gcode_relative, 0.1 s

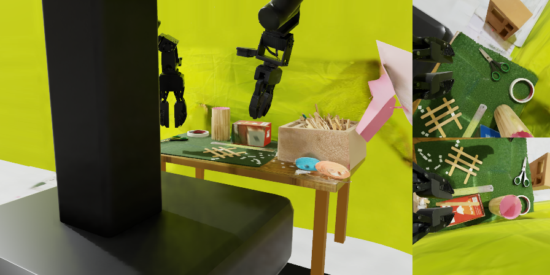R 425 -35 106, 2 26 -97, 99 -11 -1, 18. L 237 177 84, 12 8 -99, 50 -86 -1, 19. Camera -768 -576 310, 83 52 -21, 53 -85 0

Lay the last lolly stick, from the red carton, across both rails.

T1 G91 G1 X0.3 Y-0.6 Z0.4 A0.0 B0.0 C0.0 S19.2
T2 G91 G1 X0.0 Y0.0 Z0.0 A0.0 B0.0 C0.0 S19.3
